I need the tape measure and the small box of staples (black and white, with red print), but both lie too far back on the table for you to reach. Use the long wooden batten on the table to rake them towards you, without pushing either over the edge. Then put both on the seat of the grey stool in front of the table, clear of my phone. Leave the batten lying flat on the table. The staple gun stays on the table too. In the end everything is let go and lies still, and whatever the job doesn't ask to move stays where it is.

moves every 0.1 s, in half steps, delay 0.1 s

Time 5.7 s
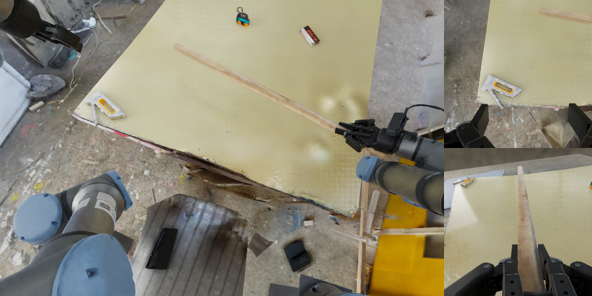C564 R620686367426540554560505580025 L420625378515589543595499470088

R554504577499518498490
R554506577499518498490
R556506577500516500490
R557506578500516500490
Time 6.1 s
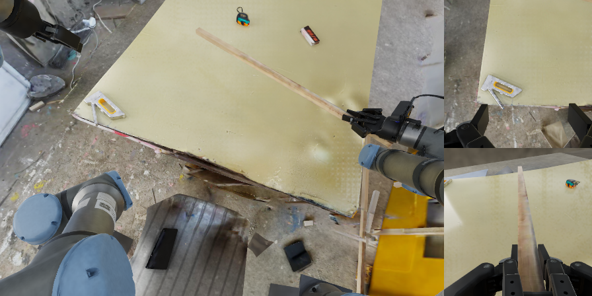C564 R630686381432541561568505573025 L420625378515589543595499470088

R557504578502516499490
R557504578500518500490
R557506578500516500490
R557506578500518500490
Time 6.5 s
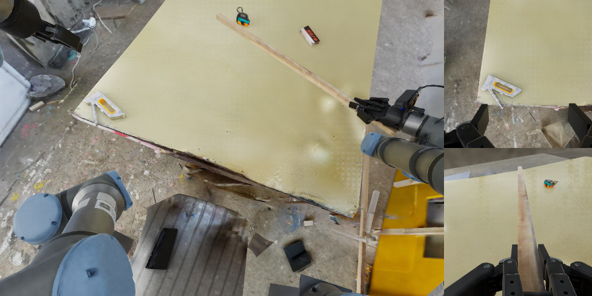C564 R640687396439541568576504565025 L420625378515589543595499470088

R557506578499516498490
R557506578499518498490
R557506578499516498490
R557508578500518500490
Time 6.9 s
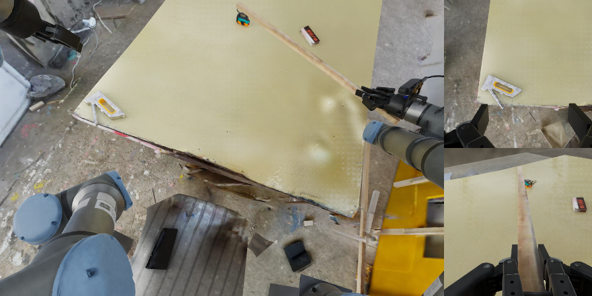C564 R650688410447542574582504557025 L420625378515589543595499470088

R557506578500516500490
R560508580500518500490
R560506580500516500490
R560506580500518500490
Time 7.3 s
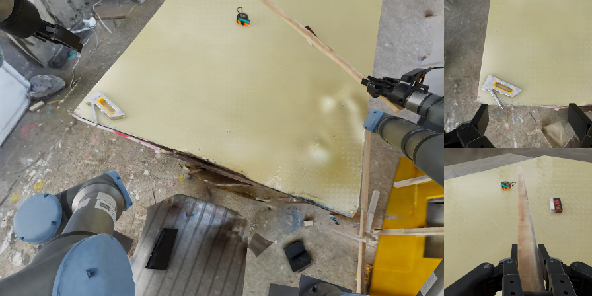C564 R661689424455542579588503548025 L420625378515589543595499470088

R557506578500516500490
R557508578499518498490
R556508581499516498490
R558508580499518498490
